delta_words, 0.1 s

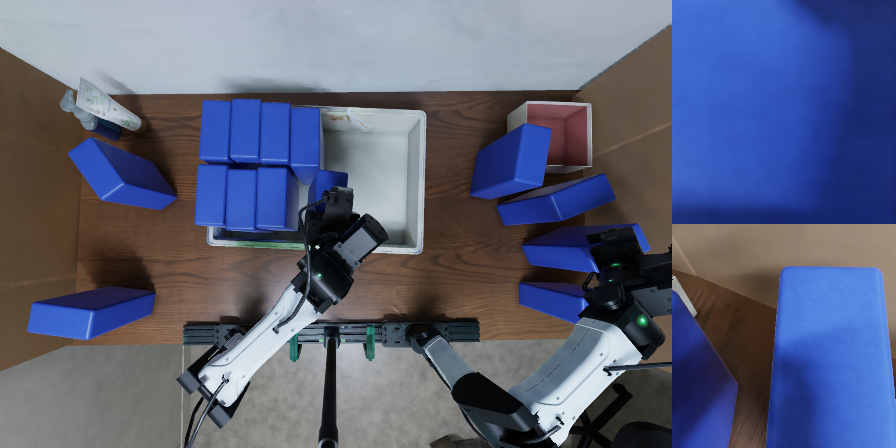R 606 572 -26, 69 62 37, 43 5 -90, 92. L -16 624 64, -12 77 62, 98 19 -4, 68. Camera 867, 0 100 6, 100 0 0

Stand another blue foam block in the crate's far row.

R right 14 down 25 near 8 tipnear 4 tipleft 2 open 1 L left 4 away 5 tipaway 2 ccw 1 tipleft 1 close 12
